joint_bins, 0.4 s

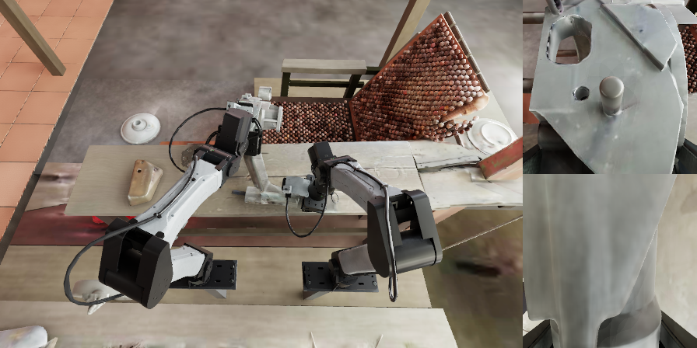R joints 14 82 42 -44 -10 -68, 219 -113 36, 5 20 -98, 99 -13 2, 53. L joints -24 71 51 -18 -12 -10, 357 82 204, 79 -12 -60, -14 -99 2, 70. Camera -123 33 845, 48 0 -88, 2 -100 1

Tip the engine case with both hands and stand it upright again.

124 130 128 129 123 125 34 125 133 135 123 123 129 77
